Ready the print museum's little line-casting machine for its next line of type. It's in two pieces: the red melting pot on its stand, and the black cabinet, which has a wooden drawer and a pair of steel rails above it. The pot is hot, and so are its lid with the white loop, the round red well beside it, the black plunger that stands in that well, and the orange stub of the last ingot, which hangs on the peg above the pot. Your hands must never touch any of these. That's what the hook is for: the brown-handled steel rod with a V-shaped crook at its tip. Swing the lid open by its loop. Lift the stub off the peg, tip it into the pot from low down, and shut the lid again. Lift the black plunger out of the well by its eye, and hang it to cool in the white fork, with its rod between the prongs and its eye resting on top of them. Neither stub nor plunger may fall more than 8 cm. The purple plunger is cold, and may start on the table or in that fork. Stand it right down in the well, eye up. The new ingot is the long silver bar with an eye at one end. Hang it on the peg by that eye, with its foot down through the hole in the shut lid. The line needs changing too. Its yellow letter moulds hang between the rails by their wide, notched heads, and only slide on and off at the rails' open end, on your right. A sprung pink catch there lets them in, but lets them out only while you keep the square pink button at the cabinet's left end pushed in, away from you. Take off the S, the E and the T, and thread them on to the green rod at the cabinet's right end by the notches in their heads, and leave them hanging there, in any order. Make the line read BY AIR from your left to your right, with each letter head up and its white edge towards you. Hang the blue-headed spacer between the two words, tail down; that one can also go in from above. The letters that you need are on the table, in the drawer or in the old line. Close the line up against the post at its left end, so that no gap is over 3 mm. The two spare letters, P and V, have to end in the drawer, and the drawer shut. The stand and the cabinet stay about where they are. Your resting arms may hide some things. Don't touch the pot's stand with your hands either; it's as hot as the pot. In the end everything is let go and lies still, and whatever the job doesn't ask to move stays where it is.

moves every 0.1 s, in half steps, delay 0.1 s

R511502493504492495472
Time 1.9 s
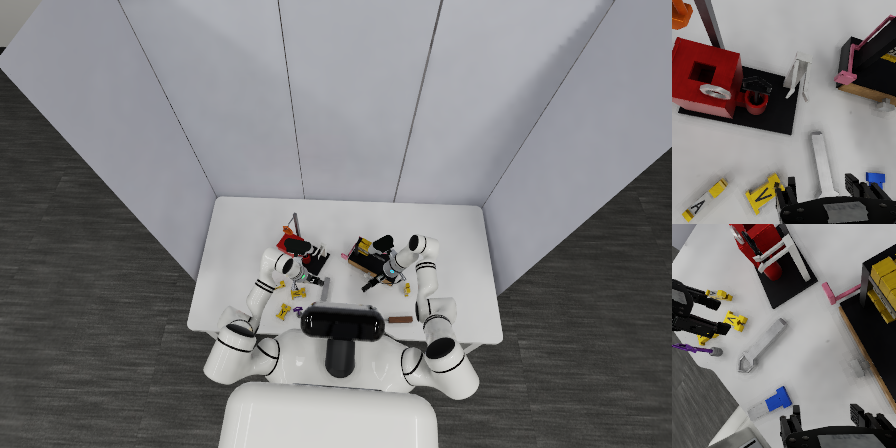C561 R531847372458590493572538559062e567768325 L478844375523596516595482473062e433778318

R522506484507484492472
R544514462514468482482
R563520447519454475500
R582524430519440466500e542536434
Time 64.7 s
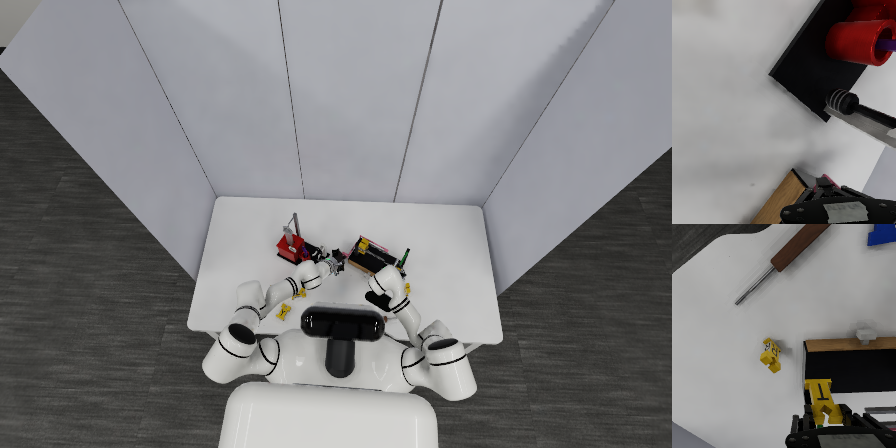C561 R555835384527585546415499552036e564780307 L507856406533577555476451584000e441771331

R508498501
R508498502
R506500502
hold
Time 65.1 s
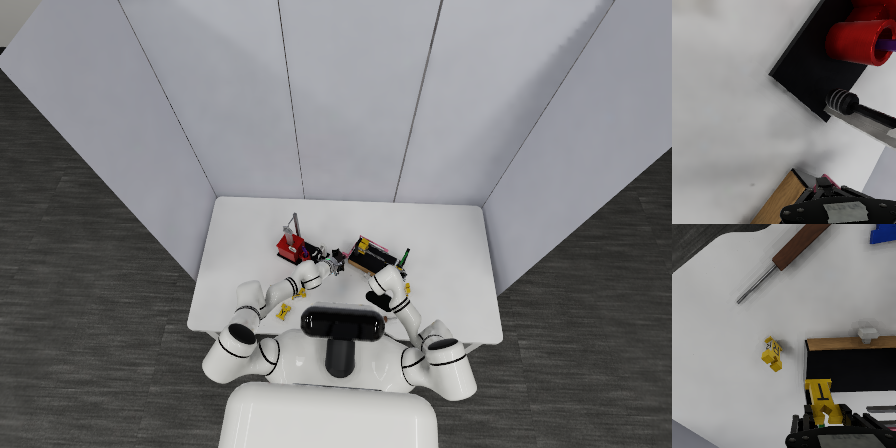C561 R556835384527585546415499552036e564780307 L507856406533577555476451584000e441771331

hold
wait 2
R501500503
R503500503
R503500505e526490517
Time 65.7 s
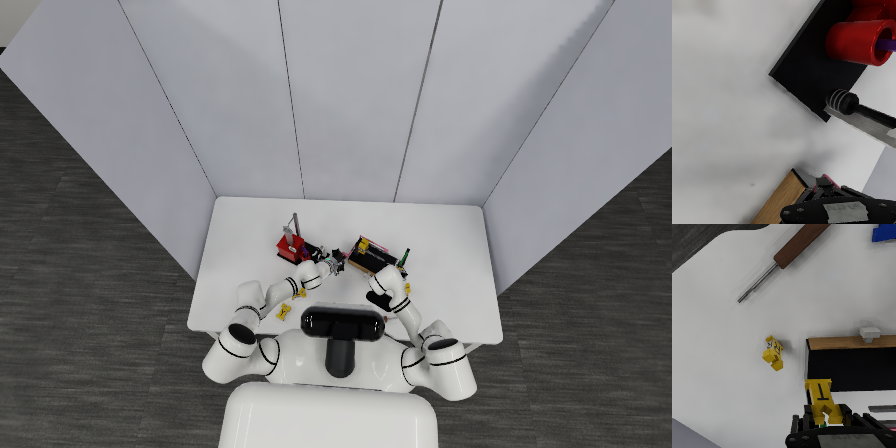C561 R556835384528585546415499552036e565780307 L507856406533577555476451584000e441771331

R503500505e536488520
R508496507501498498490
R506496506
R501498504
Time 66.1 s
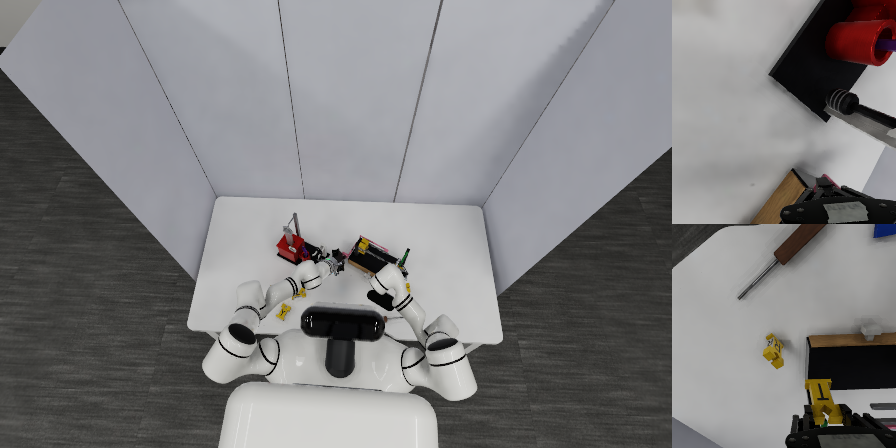C561 R557835385528584546415499552036e569778310 L507856406533577555476451584000e441771331

R500500506e531484522
R503500505e536480526
R510496509
R508496507
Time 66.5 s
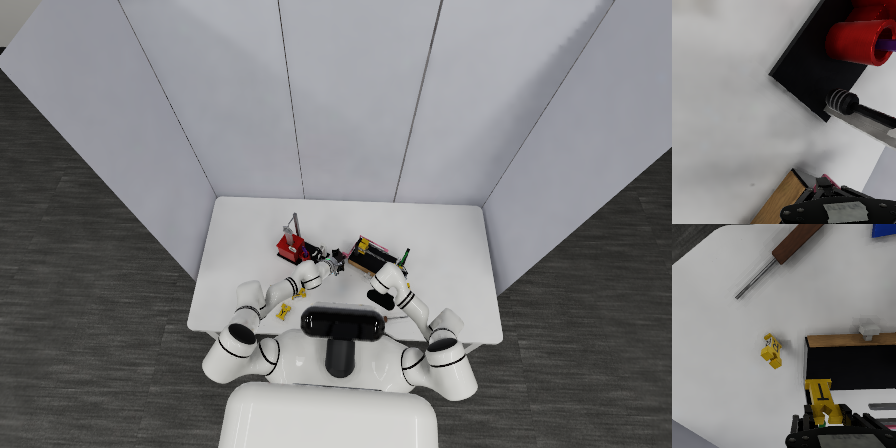C561 R557835386527585546415499552036e573776313 L507856406533577555476451584000e441771331

R503500505
R502500507e522484517
R502498507e525480521
R506494508
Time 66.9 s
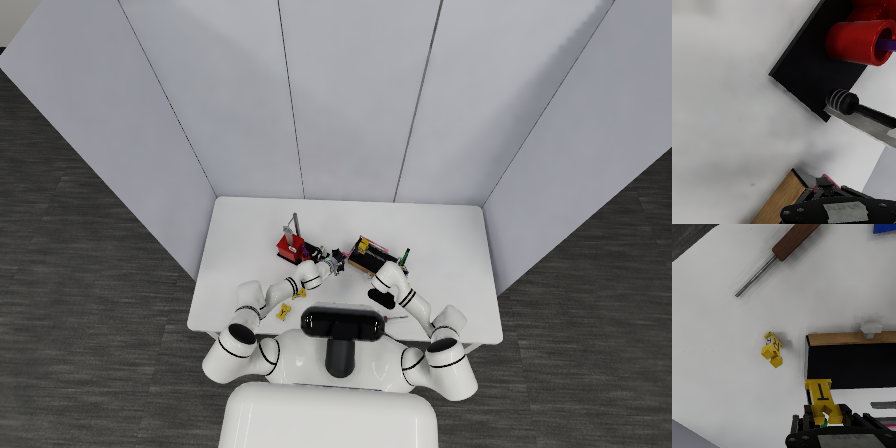C561 R558835386527585546415499552036e575774315 L507856406533577555476451584000e441771331

R506498508
R501500504
R503500505e515488511
R502500507e517486514
